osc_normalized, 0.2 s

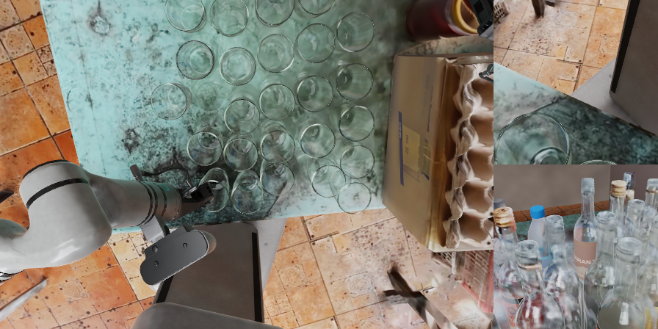R 517 -225 243, 80 13 -58, 14 -99 -3, 64. L 101 67 97, -26 -38 -89, -76 65 -5, 7. Camera 353 54 689, -26 -7 -96, 27 -96 0

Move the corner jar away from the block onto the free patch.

[0.000, 0.000, 0.000, 0.000, 0.000, 0.000, -1.00, 0.000, 0.000, 0.088, 0.000, 0.000, 0.000, 1.00]
